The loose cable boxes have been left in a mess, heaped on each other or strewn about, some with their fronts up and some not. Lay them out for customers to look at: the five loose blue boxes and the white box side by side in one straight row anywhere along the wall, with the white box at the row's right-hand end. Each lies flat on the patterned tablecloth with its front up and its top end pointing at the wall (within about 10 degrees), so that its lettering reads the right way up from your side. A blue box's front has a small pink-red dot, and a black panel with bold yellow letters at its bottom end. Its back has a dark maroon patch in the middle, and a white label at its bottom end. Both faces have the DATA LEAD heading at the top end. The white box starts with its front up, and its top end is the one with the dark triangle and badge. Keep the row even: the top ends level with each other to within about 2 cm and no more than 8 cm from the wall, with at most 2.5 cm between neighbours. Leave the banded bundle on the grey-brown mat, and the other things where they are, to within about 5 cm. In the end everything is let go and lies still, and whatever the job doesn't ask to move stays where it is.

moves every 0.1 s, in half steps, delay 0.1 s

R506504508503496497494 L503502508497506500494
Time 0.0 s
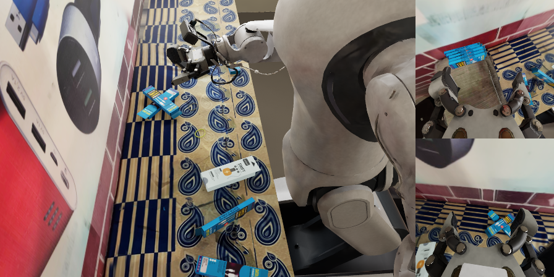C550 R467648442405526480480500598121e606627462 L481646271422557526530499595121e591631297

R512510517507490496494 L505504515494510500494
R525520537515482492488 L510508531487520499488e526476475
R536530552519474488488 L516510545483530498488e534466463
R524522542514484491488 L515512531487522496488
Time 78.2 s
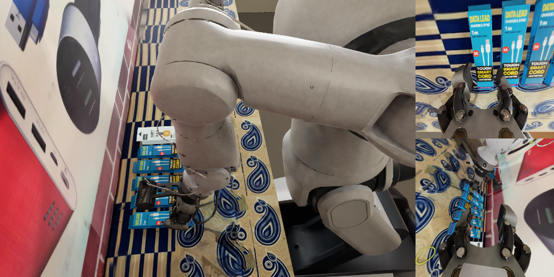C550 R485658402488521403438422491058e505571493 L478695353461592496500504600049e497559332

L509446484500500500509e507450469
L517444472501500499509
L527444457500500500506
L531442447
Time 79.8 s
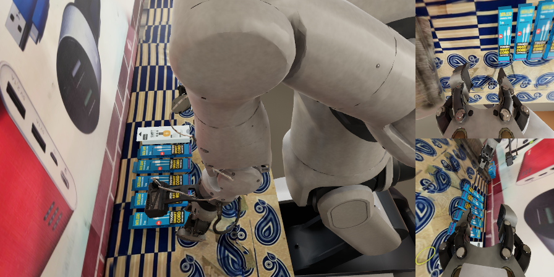C550 R485658402488521403438422491058e505571493 L489672336461592496500504600057e504536318

hold
hold
hold
hold
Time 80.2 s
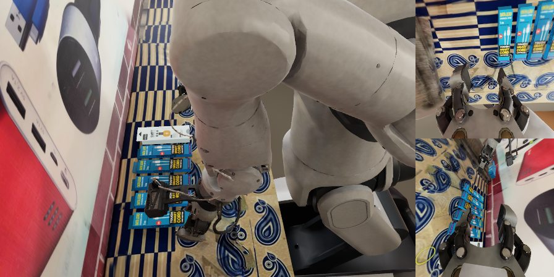C550 R485658402488521403438422491058e505571493 L489672336461592496500504600057e504536318

hold
hold
hold
hold
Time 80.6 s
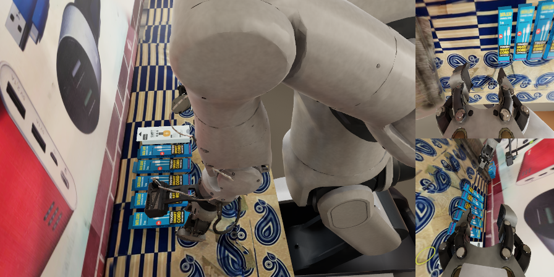C550 R485658402488521403438422491058e505571493 L489672336461592496500504600057e504536318

done
